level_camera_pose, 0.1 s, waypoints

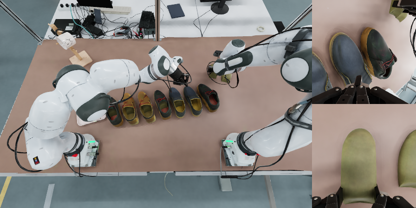R 463 873 591, 4 99 10, 98 -2 -21, 54. L 208 778 438, 67 71 -23, 74 -67 8, 0. Camera 931, -1 94 35, 100 1 0
R616718398504599510598498479054 L552694359567571477574433508000

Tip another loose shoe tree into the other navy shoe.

R611698381504600500600496491015
